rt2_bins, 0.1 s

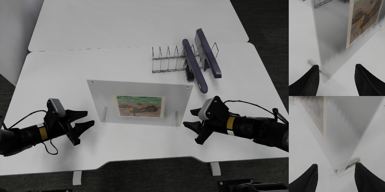R 245 -167 122, 45 63 -64, 78 -62 -5, 46. L 270 197 108, 45 -78 -44, -82 -56 14, 45. Camera 16 7 701, 49 -3 -87, -5 -100 0

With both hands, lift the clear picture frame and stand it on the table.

0 127 128 129 127 129 128 140 126 128 130 128 128 128 139
